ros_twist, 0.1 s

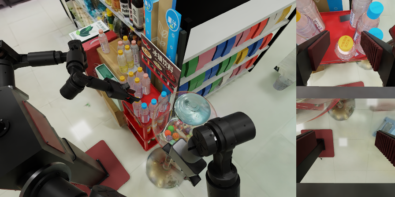R 329 -462 352, 1 2 -100, -2 -100 -2, 86. L 443 -51 234, 56 -10 -82, -18 -98 0, 49. Camera 182 -476 1038, 32 39 -86, 76 -65 -1

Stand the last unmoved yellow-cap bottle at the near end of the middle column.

right_twist: {linear: {x: 0.000, y: 0.000, z: 0.000}, angular: {x: 0.00, y: 0.00, z: 0.00}}
right_gripper: {position: 0.086}
left_twist: {linear: {x: 0.004, y: -0.003, z: -0.056}, angular: {x: 0.00, y: 0.00, z: 0.00}}
left_gripper: {position: 0.050}
